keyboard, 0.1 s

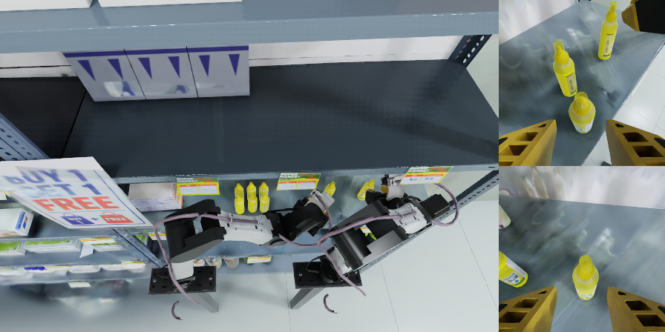R 411 862 432, -19 51 84, 98 2 21, 42. L 215 869 371, 63 52 58, 67 1 -74, 42. Camera 984, -1 85 52, 100 1 0

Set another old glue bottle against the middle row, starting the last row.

L> d3 f2 w2
